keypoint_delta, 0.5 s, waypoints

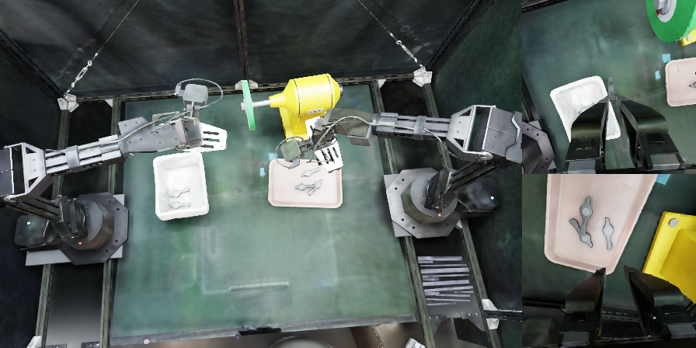R 156 944 370, 1 100 -1, -34 2 94, 24. L -163 818 367, 2 93 36, 99 2 -10, 8. Camera 1044, -1 95 32, 100 1 0

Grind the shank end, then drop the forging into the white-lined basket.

R501516500501500495499501504 L433532486519506461534513455
